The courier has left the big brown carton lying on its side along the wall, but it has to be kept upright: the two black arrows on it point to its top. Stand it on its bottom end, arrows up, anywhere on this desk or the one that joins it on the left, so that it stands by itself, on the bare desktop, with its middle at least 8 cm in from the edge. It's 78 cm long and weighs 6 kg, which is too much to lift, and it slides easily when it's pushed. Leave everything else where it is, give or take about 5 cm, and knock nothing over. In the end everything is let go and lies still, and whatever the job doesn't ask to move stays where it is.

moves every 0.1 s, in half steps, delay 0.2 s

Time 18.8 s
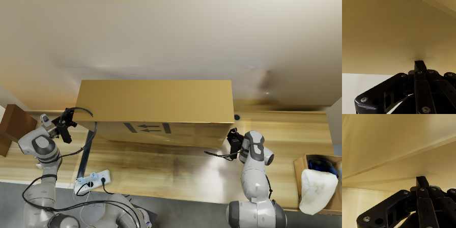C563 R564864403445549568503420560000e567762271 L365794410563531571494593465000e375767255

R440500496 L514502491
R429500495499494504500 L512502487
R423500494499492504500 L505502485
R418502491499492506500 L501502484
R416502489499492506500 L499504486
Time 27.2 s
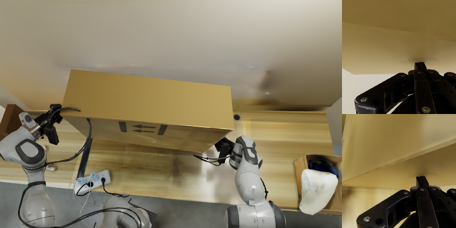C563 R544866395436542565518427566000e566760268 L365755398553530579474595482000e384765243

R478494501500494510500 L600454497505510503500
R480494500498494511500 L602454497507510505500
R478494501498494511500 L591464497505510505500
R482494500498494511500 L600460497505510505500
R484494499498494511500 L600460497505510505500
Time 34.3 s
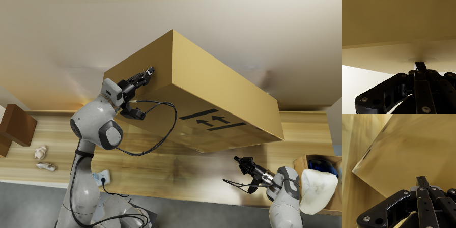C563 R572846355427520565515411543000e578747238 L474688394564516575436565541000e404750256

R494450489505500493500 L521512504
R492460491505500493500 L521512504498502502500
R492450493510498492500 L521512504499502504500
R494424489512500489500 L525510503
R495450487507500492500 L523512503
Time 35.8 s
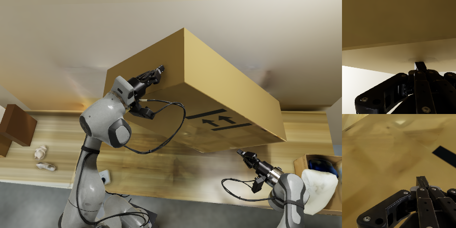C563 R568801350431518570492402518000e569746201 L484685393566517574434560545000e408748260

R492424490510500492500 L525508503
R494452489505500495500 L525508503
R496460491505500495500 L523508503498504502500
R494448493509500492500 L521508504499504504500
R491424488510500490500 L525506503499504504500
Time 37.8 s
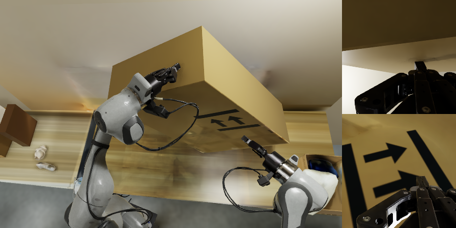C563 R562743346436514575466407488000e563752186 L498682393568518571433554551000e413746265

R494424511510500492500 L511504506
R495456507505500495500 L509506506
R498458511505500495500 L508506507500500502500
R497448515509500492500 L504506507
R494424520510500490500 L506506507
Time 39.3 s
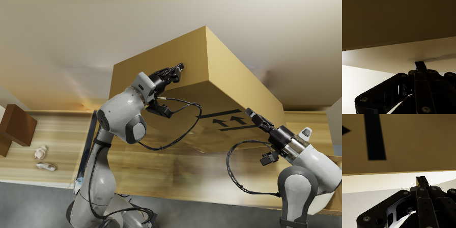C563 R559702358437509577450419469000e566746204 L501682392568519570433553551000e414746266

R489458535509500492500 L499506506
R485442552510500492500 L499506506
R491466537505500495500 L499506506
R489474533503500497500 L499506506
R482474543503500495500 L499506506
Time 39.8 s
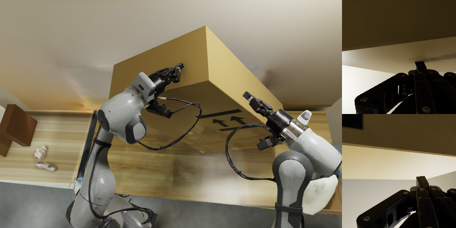C563 R556692368438508578445425464000e567744217 L501682392568519570433553551000e414746266

R473466565505502495500 L499506506
R485478546 L499506506
R484484538502500498500 L499506506
R476486542501500496500 L499506506
R469486564503500497500 L499506506
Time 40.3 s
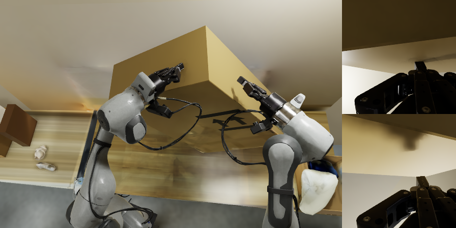C563 R551686380439507579443428461000e569745231 L501682392568519570433553551000e414746266

R482488549 L499506506
R486490530502500498500 L499506506
R487490523 L499506506
R482496530502500498500 L499506506
R488496529 L499506506
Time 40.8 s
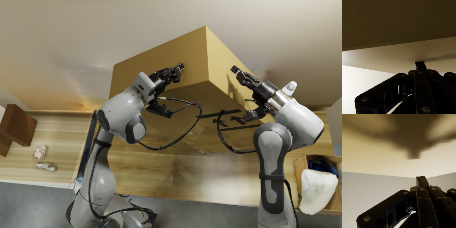C563 R546684390438507578441430460000e570747243 L501682392568519570433553551000e414746266

R491494516 L499506506
R492494512 L499506506
R493498514 L499506506
R493498514 L499506506
R492496512502502498500 L499506506
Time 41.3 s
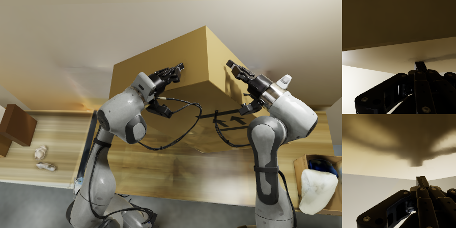C563 R543683396438506578441431459000e570750250 L501682392568519570433553551000e414746266

R494494511 L499506506
R495496507 L499504506
R498498502 L499504506
L499506506
L499506506
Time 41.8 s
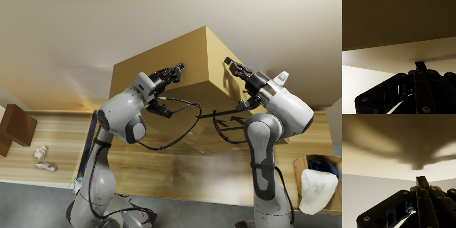C563 R542683399439506579440431459000e570752254 L501682392568519570433553551000e415746266

L499506506
L499506506
L499506506
L499504506
L499506506
L499506506
L499504506
L499506506
L499506506
L499504506
R506504501500500502500 L508504507500500502500
R513508501 L515504505503502503500
R524510499501498504500 L532502506503502505500
R530510498501498506500 L540500506503504505500
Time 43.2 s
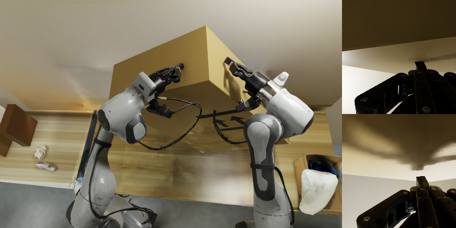C563 R542683399439506579440431459000e570751253 L502682392569519570432552552000e415746267

R540512498502498508500 L554500505503504505500
R544512497502498508500 L558500504504504507500
R554510497502498508500 L566500502504504509500
R561512497502496508500 L570500503502506510500
R538510498 L548502504501504506500
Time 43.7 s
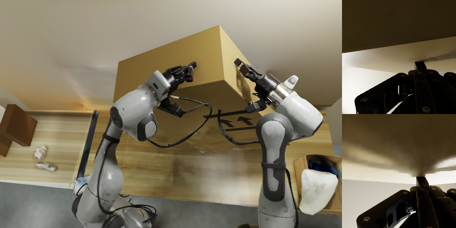C563 R553686399439502579444428459000e572750250 L514680392570519568432547556000e420745272

R538510498501496504500 L546502503501502506500
R542512497501496506500 L551500501502502510500
R546512496501496506500 L556500502500502508500
R553514497501496506500 L544494503
R547514498501496506500 L517488503499498504500
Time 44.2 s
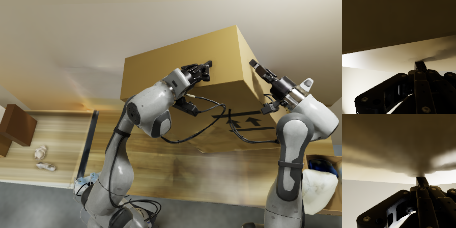C563 R567687399439497579449425458000e575750249 L529680392571522566431541560000e427744278

R549514498502496508500 L513484501501498506500
R561516497502496508500 L496474480
R557514498504496507500 L474476465
R555514499504496507500 L457476452
R559516498502496508500 L459484451498500500540
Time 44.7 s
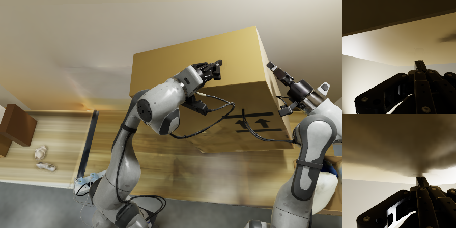C563 R583691398439492579455422457000e579750250 L534677390571525566430539560000e432745283

R557518498502496510500 L463490459498500502540
R551516497504494507500 L463490459499498504540
R551518497504496507500 L456494456497498505540
R549518498504496507500 L456502458497498505540
R549518498504496507500 L457504462497498505540
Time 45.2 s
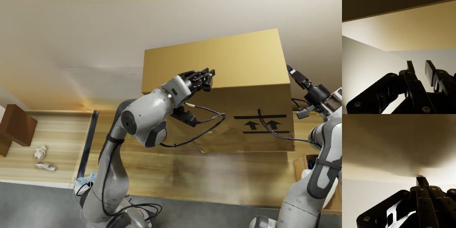C563 R601696398440487579461419457000e584752251 L525675378570528566429538559027e425744274

R549518498504494507500 L457508462499498504540
R549520498504494509500 L455510461497498505537
R545518499504494507500 L455512462497498505527
R545520499504496507500 L455512462497498505518
R542518497504494507500 L456512464499498504508
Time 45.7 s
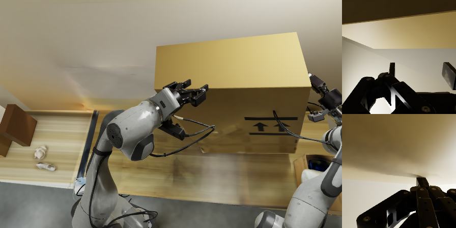C563 R619702397442481579468416456000e590755254 L514678368567534565426537557074e418746265

R540518498504494509500 L456514466498498502500
R542520497506494507500 L473506479
R542520497506494507500 L491500496
R536518498504494507500 L501496506
R538520498504494507500 L498492502
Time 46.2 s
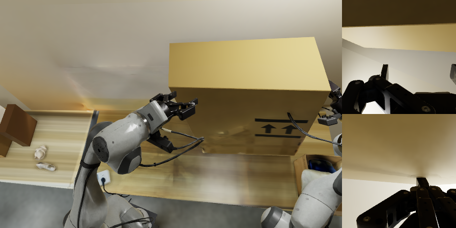C563 R635710397444475579475414455000e597759257 L506681360565538565424535555087e411748258

R536520498504494507500 L496490499
R535518499506494507500 L496492499
R536520498506494507500 L498496500
R535520499506494509500
R533518499506492509500
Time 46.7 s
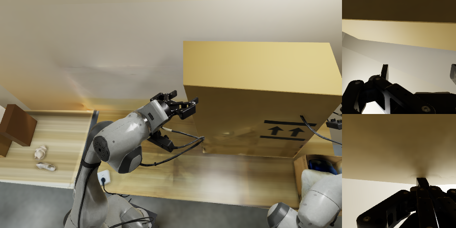C563 R651719397446470579481413454000e605765260 L506681360565538566424535555087e412748258

R533520499506494507500
R531520500506494507500
R516510499505494505500
R512510499505492505500
R514510499505492505500
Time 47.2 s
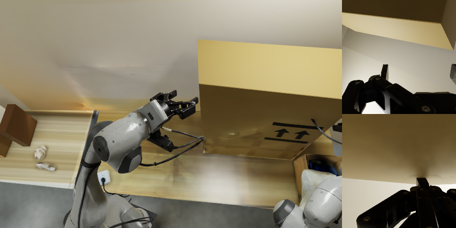C563 R666729396449465579488412453000e613773263 L506680360566537566425536555087e412748258

R504504499505494503500
R504504499505494503500
R496496501507492503500
R492492502507492503500
R498500500504494501500
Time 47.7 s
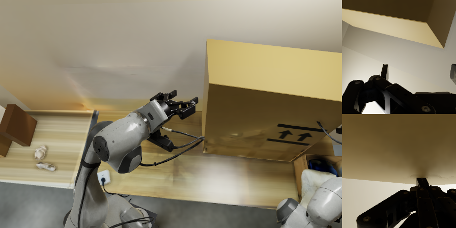C563 R675735396451462578493412453000e618779265 L506680360566537566425536555087e412748258

R492494500504494501500
R484488499504494499500
R488490501504494499500
R494494499504496499500
R498496498504496499500
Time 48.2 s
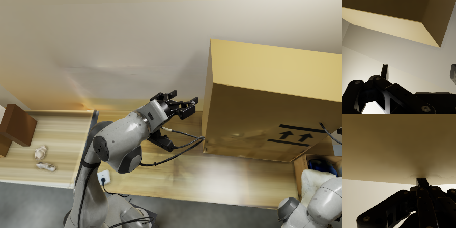C563 R678738396451460577495412452000e621785267 L506680360566537566425536555087e412748258

R503498497
R507502496
R511504496
R509502494
R503498495
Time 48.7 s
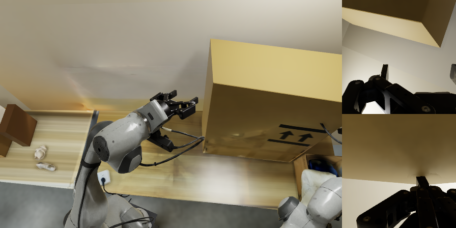C563 R679739396450459576496413451000e623788268 L506680360566537566425536555087e412748258

R500496498
hold
hold
hold
hold
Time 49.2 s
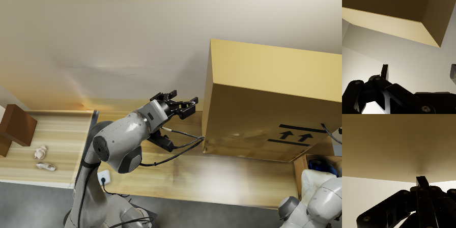C563 R680739396450459576496413451000e624790268 L506680360566537566425536555087e412748258

hold
hold
hold
R508504472
R519508443
R522508428
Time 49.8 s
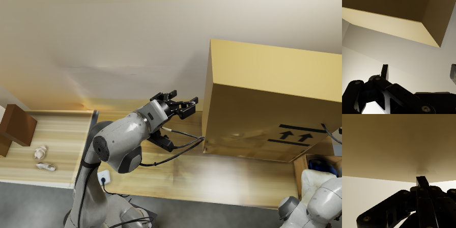C563 R680739395450459576496413450000e624789267 L506680360566537566425536555087e412748258

R512506432500500500531
R506508441500500500531
R508508439500500500529
R506504431500500498540
R501502436500500498540
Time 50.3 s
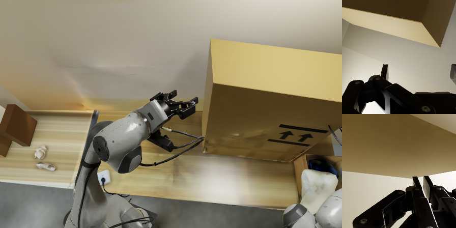C563 R685740379450458576496413450015e622777258 L506680360566537566425536555087e412748258

R500502441500500500534
R498502464500500500525
R496504472500500500540
R495502475500500500535
R497500466500500500527
